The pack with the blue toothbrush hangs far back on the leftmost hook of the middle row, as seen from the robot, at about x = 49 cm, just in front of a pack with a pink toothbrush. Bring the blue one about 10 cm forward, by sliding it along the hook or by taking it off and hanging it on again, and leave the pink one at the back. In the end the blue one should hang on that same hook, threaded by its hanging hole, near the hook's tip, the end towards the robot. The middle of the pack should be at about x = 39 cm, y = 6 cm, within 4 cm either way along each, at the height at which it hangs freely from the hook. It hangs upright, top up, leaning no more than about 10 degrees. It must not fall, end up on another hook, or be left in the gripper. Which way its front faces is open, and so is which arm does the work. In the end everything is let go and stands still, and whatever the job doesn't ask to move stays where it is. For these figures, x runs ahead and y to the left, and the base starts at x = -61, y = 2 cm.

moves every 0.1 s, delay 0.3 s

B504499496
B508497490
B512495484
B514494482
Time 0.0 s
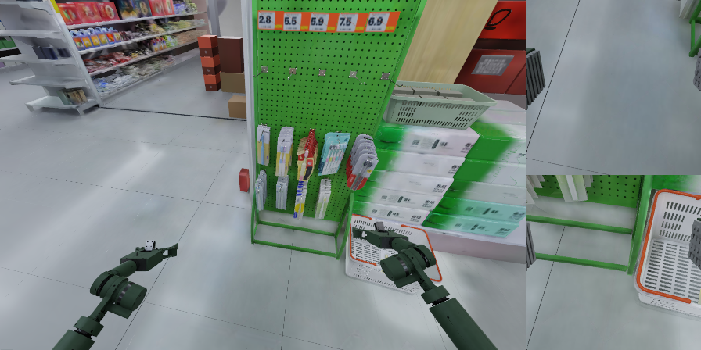C539 R608689390502567574600500497087e612641251 L399699378502567574600498499087e390644239 E500539

B515494480
B515494479
B515494479
B515493479
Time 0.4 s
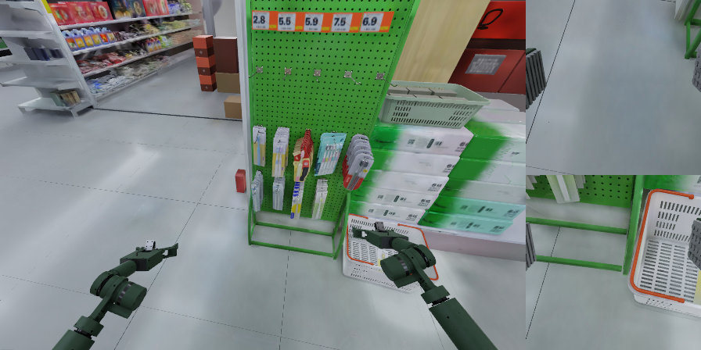C539 R609690390502567574600500497087e614641251 L401700377502567574600498499087e392644237 E500539

B515493479
B515493479
B515494480
B515494479
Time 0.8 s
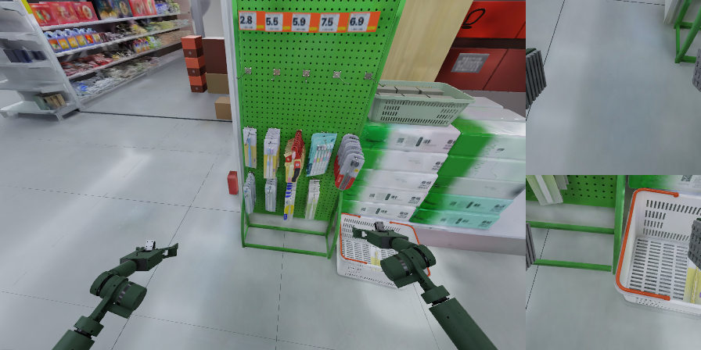C539 R607685393502567574600500497087e613636254 L399695380502567574600498500087e390639240 E500539

B515494479
B515494479
B515493479
B515493479
